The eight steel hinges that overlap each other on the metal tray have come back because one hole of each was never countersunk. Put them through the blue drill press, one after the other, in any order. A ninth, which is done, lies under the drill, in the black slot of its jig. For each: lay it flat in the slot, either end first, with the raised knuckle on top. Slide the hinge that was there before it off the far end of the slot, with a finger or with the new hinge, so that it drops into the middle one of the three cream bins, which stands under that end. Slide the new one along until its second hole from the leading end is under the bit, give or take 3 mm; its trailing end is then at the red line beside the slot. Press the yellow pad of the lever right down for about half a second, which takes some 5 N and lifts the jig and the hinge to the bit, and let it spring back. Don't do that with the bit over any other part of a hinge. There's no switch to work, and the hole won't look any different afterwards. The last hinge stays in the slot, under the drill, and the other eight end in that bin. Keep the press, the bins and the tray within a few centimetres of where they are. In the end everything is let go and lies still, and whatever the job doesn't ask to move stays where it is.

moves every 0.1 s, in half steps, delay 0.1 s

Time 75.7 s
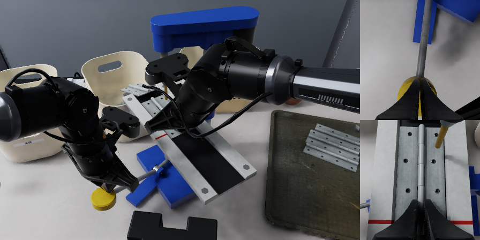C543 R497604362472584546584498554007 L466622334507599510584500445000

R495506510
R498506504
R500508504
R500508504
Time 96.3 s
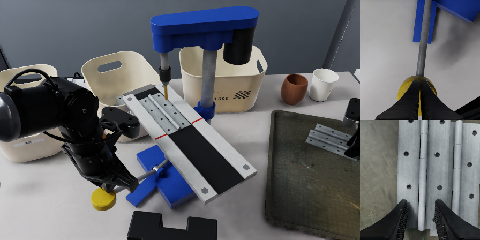C543 R610648381474594520552496585030 L466622334507599510584500445000

R498506498
R498506498
R498506498
R498506498
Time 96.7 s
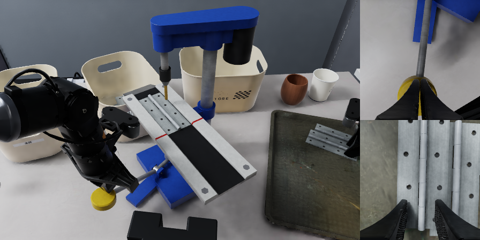C543 R611648382474594521552495585028 L466622334507599510584500445000

R498506498
R498506498
R498506498
R498506498
R498506498
R498504498498500500491 L496510496
R498502500498500500491 L493520493
R498502498498500502484 L487540485
R496502496496498502488 L485552485
R496502496496498502484 L485560487
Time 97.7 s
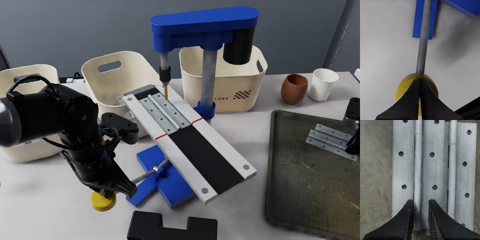C543 R611648382475594522553494585012 L465626332507599509583500445000

R496500496496498502488 L485568487
R496484496498496502494 L487568489
R496468496498494502494 L489566491
R491430493498496502494 L491552493
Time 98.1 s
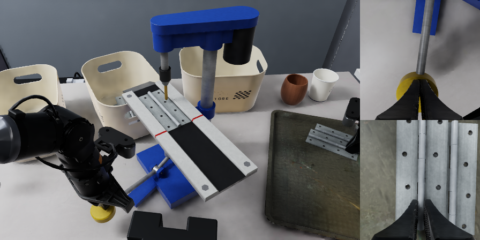C543 R610648382474594521552496585007 L463634330507599511584500445000

R486394495498502502494 L494538495
R473354493502508500493 L494530497
R457330490504514498493 L494530497
R430334475504516498493 L494530497
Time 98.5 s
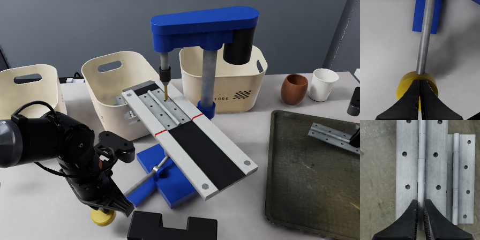C543 R607632379473594519556500583007 L463635330507599511584500445000

R411346463504516498493 L494532495
R394370452506518503493 L496512498
R381390443505518509493 L498492500
R373408436503518506493 L503468506
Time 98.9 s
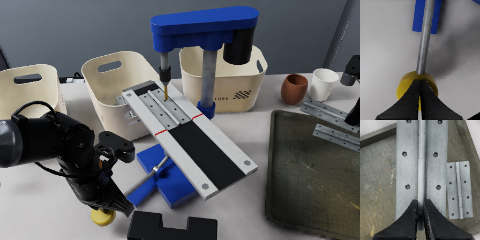C543 R591612372475594523563499577007 L463634330507599511584500445000

R368420435502518502493 L507446513
R362432433500520498493 L511442515
R364442429498520496493 L512448517
R366454427500522498493 L509466511
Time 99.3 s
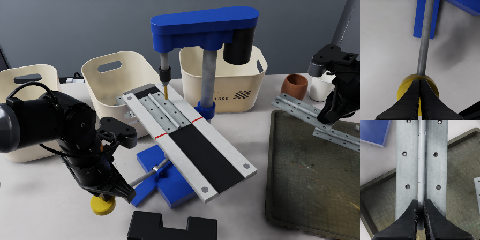C543 R564602360477595522571500571007 L465624333507599510584500445000

R366462425502522500493 L506482505
R368470425504522500493 L502492500
R368472429508524503493
R370478433510524503493
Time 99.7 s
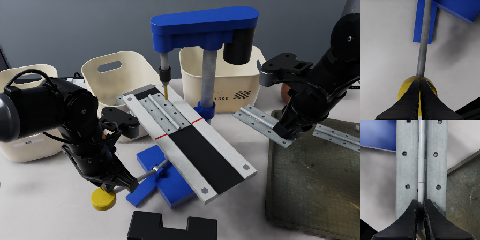C543 R541601346481596521577501563007 L466622334507599510583500445000

R370482433510524505493
R383484441510520505493
R396486448509516507493
R421484466509512507493
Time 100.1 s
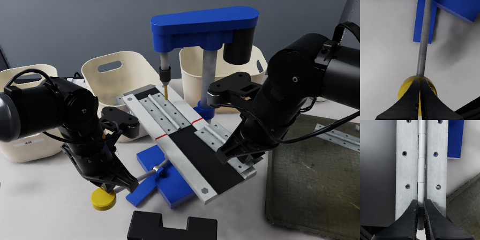C543 R524602335484596523582500557007 L466622334507599510583500445000

R438484478509506507493
R463480492507504507493
R480478502507502507493
R487478507508500505493
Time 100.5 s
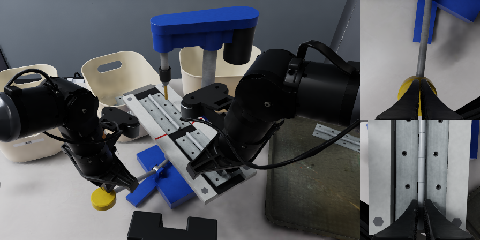C543 R518603331485596524584499554007 L466622334507599510583500445000

R491476509507500507493
R491474509507500507493
R491474509507500507493
R493476507508500505493
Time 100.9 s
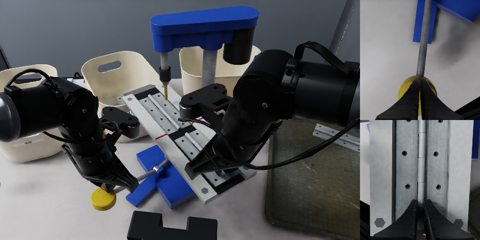C543 R517602332485595525584499554007 L466622334507599510583500445000

R495482506506500505493
R500490502
R500494500
hold
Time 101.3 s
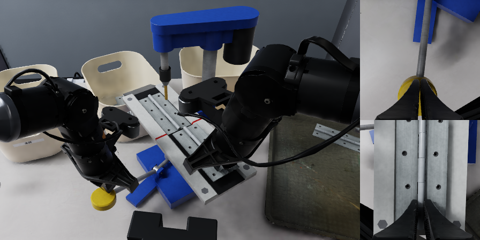C543 R516600332483595528584499554007 L466622334507599510583500445000

hold
hold
R500512500
R498524500
R500534500500500498493
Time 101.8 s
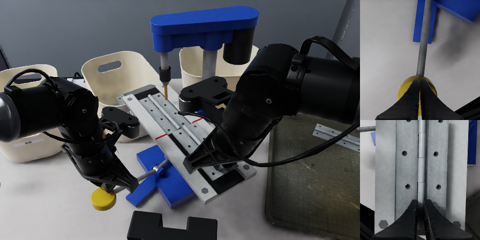C543 R516601333482594528584500554007 L466622334507599510583500445000

R502538498
R504532498502500498493
R504526498504502500493
R504520498513502507514
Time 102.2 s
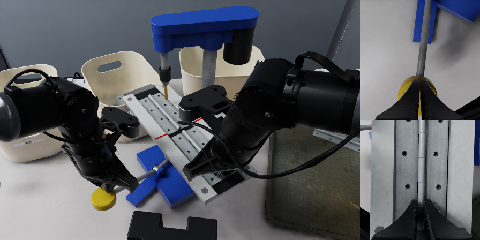C543 R516604333481593530584500554007 L466622334507599510583500445000

R506518499519502512500
R508518499523500514496
R510516499523502512490
R510514499513502507500
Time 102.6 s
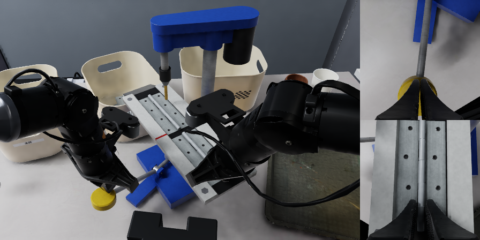C543 R516604333471585544584500554008 L466622334507599510583500445000

R508514499
R508512497500500496491
R508512497498500496491
R506512501497500494493
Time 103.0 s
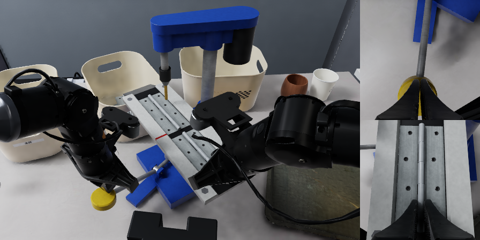C543 R516604333470584546584501554007 L466622334507599510583500445000

R503512506497500494493
R494512518497500494493
R487512529497502494493
R478510540494500495493
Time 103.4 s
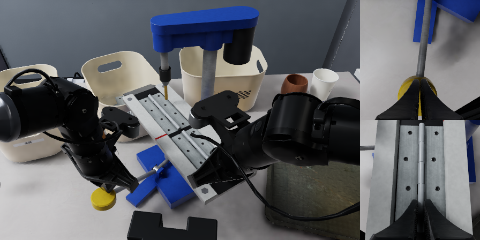C543 R514604336471584546584500554007 L466622334507599510583500445000

R471510548494500495493
R466510557496500496493
R462510563
R460510564
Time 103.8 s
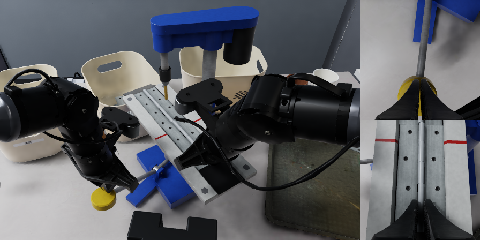C543 R509604344472585545584499554007 L466622334507599510583500445000

R462510567
R460510564
R460510562
R464508557
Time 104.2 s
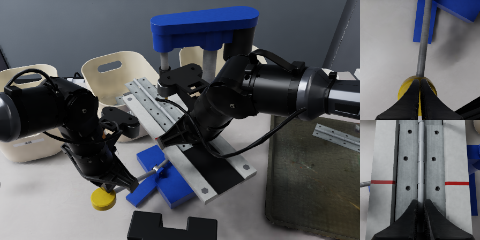C543 R502604355472585545584499554007 L466622334507599510583500445000

R469508551
R478506538
R485504527
R495506514494500497494
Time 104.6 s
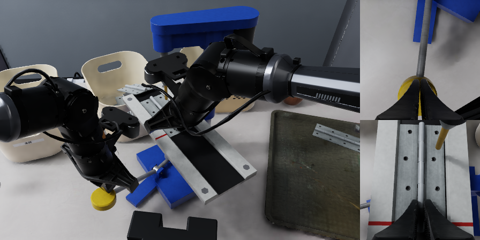C543 R497604362472585545584499554007 L466622334507599510583500445000

R499508506
R504510500
R504510498
R504510498
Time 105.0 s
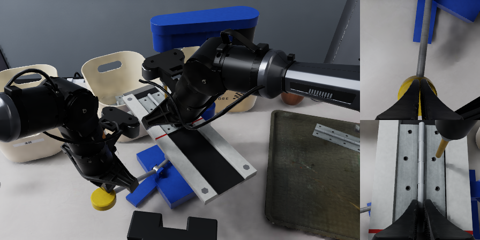C543 R496603363472585545584499554007 L466622334507599510583500445000

R504510498
R504510498
R502508500
R502506500
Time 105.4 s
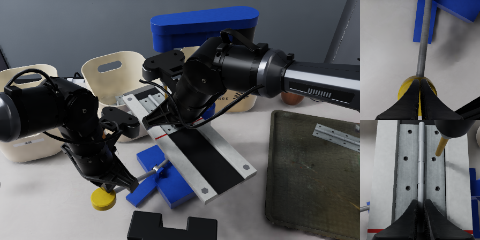C543 R497604363472585544584499554007 L466622334507599510583500445000

R502506500
R502506498
R502506498
R502504498
R502504498
R502504498
R502504498
R502504498
R502504498
R502500498498500500525
R502496498500500500525
R507488491500500500516
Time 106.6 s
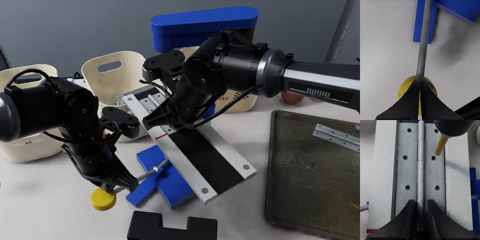C543 R497604363472586543584500554029 L466622334507599510583500445000

R514482481
R542470456
R564460436
R600460439502494500500
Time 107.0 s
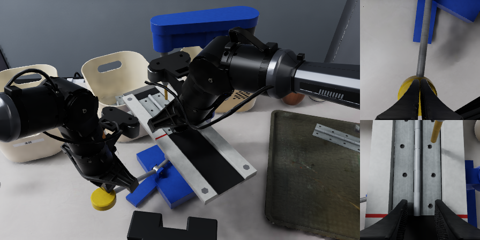C543 R503602357474587542585499553030 L466622334507599510583500445000

R627466454500488500500
R648480482498482498500
R653490500498480496500
R649498518498478496500
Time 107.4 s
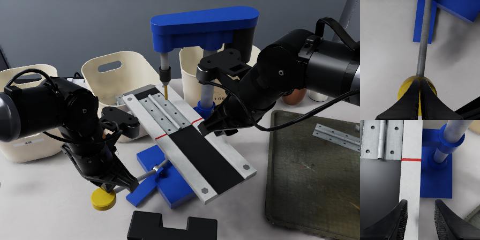C543 R527598353473588538582500558030 L466622334507599510583500445000

R646504528498476496500
R643510538498476496500
R641516543498474496500
R638526551499476494500
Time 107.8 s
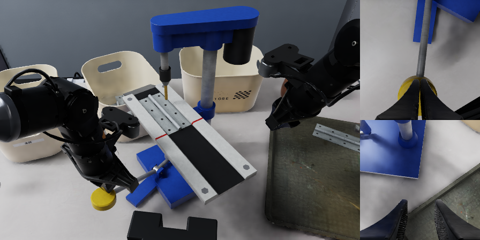C543 R553601359471590532576501565030 L466622334507599510583500445000

R637528557499476494500
R635532563501476494500
R634536565501478494500
R632544565501478494500
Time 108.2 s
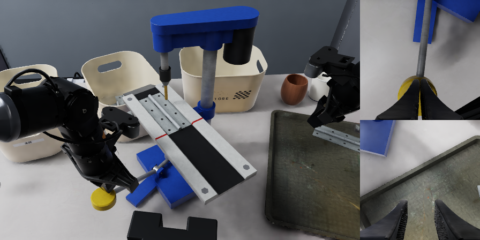C543 R579609370471592525567501574030 L466622334507599510583500445000

R630550565501480492500
R627560564503480490500
R625566562503482488500
R619580557501482488500
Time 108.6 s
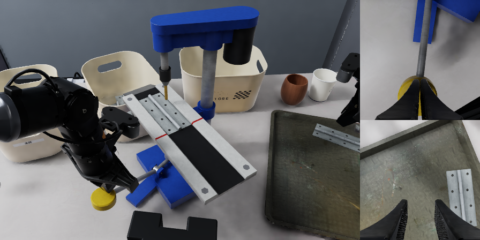C543 R598619380471593522561501579030 L466622334507599510583500445000

R615592555499480486500
R594598545497484492500
R575598535494486497500
R548582523498492500500
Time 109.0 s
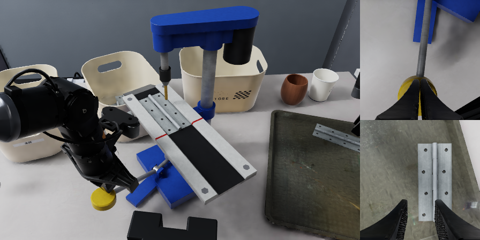C543 R615639387470594515554504584030 L466622334507599510583500445000

R529568515500494498500
R515546509502496496500
R511530513507498495500
R509516511507500495500
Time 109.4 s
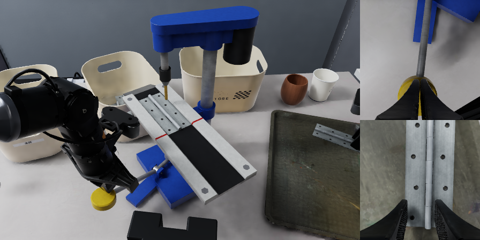C543 R617648387470594513552505585030 L466622334507599510583500445000

R505510509506500497500
R503508506
R502508504
R502508504
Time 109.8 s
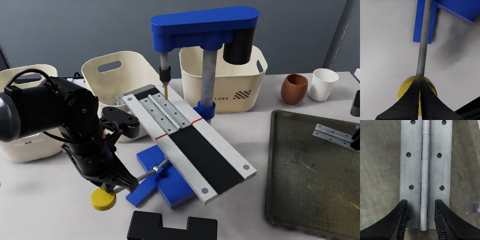C543 R617648388470594514552504585030 L466622334507599510583500445000

R502508502
R502508502
R500508502
R502508502
R502508502
R500506500
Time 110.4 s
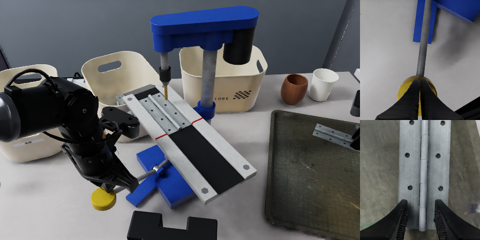C543 R617648388470594516552502585030 L466622334507599510583500445000

R500506500
R500506500
R500506498
R500504498
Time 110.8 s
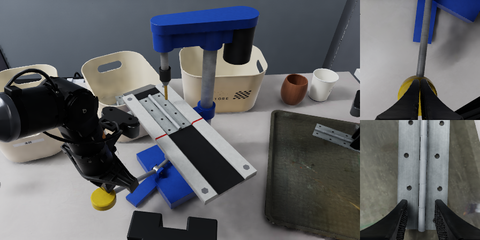C543 R617648388470594516552502585030 L466622334507599510583500445000

R500504500
R500504500
R500504498
R500504498
R500504500
R500504500498500498491 L496510498
R500502500498500498491 L493520493
R500502498498500500485 L487540485
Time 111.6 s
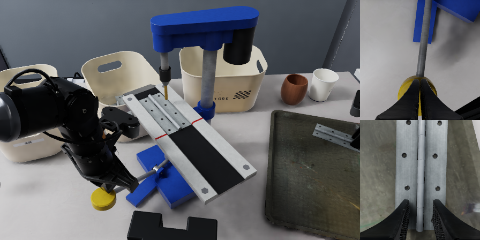C543 R618648389472594517553500585022 L466623333507599510583500445000

R498502496496498502489 L484554482
R497500494496498502484 L485560487
R497500494496498502487 L485568485
R498482496496500502494 L487568489
